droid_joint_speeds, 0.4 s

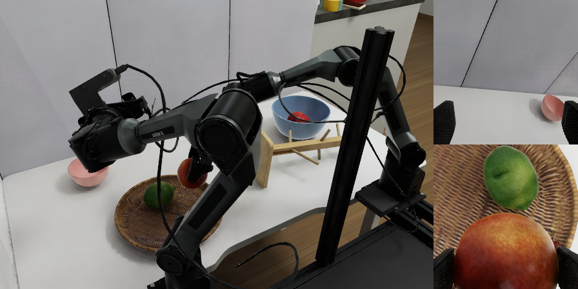R joints 60 123 -95 -2 40 0, 257 157 138, 21 42 -88, 89 -46 -1, 73. L joints 41 64 -33 -90 65 88, 310 312 327, 89 -41 -21, -30 -86 42, 78. Camera -439 485 733, 72 -41 -56, -50 -87 0

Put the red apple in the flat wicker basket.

[0.08, 0.28, 0.17, 0.00, -0.44, -0.07, 0.67, 0.00, 0.00, 0.00, 0.01, 0.00, -0.03, 0.22]
